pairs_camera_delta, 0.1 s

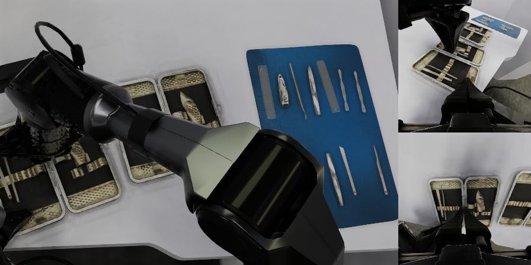R -207 25 819, -24 33 91, 89 -29 34, 3. L -237 115 810, 45 -26 86, 73 66 -18, 0. Camera 851, 22 -33 -92

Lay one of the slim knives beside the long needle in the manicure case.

R: position x=-19 y=-2 z=-9 rotation rx=+0.1 ry=-0.2 rz=-0.3 grip=-3 | L: position x=-7 y=+5 z=+6 rotation rx=-1.4 ry=-2.1 rz=-0.1
